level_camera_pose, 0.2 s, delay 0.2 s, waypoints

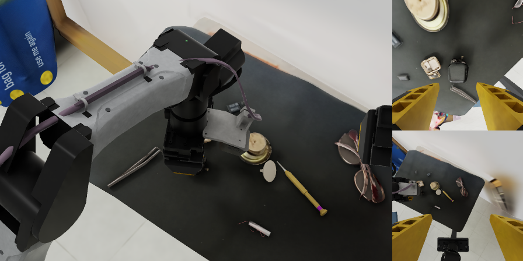R 263 509 262, 8 88 47, 99 -1 -14, 94. L -12 750 381, -1 100 -1, -13 -1 -99, 63. Camera 819, 0 88 48, 100 0 0
R566627316508588547599499486094 L497687345499600499487499401063

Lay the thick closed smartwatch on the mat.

L498688345499600499485499401062
